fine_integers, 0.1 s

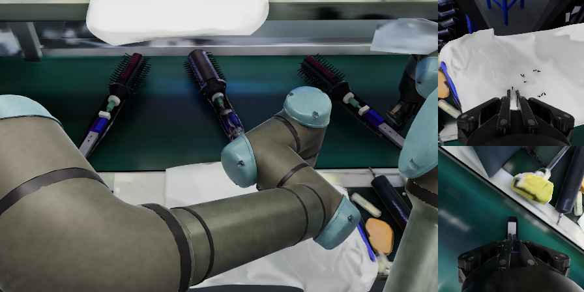R 707 -441 46, 0 0 -100, -55 83 1, 4. L 495 -140 34, 0 1 -100, 18 98 1, 14. Camera -11 23 880, 62 -3 -78, -3 -100 1
70704,-44057,4636,9098,-30033,-68,355,49542,-13983,3385,-2784,-31265,-115,1430

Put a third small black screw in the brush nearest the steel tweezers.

70622,-43959,3554,9078,-30003,-111,28,48394,-13837,2337,-2767,-31291,-74,1447
